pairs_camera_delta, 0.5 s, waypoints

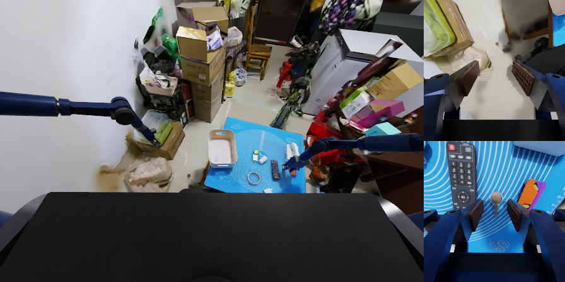R 521 204 938, -2 54 84, 100 6 -2, 40. L -341 22 820, 8 52 85, 79 49 -37, 54. Base. Camera 947, 1 -54 -84

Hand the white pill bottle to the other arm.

R: position x=-50 y=-79 z=-40 rotation rx=-0.2 ry=+7.8 rz=+12.7 grip=+20 | L: position x=+0 y=+0 z=+0 rotation rx=+0.0 ry=+0.0 rz=-0.1 grip=+2 | base forward=+0 left=+0 turn_left=+0.1
